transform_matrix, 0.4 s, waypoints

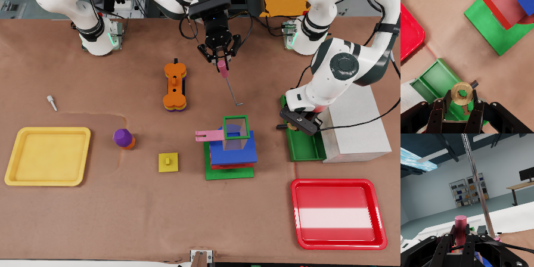R 436 70 437, 99 11 -3, 10 -96 -27, 22. L 505 356 179, 0 -3 -100, -62 -79 2, 42. Camera 874 25 1039, -35 -3 -93, -1 100 -2
right matrix: 0.059 0.100 0.993 0.436 -0.263 -0.958 0.112 0.070 0.963 -0.268 -0.030 0.437; gripper: 0.022
left matrix: 0.786 -0.619 -0.001 0.505 -0.618 -0.785 -0.029 0.356 0.017 0.023 -1.000 0.179; gripper: 0.042

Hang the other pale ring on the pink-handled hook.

right matrix: 0.059 0.100 0.993 0.436 -0.264 -0.958 0.112 0.070 0.963 -0.269 -0.031 0.437; gripper: 0.000
left matrix: 0.732 -0.681 0.040 0.408 -0.620 -0.689 -0.376 0.280 0.283 0.250 -0.926 0.238; gripper: 0.041
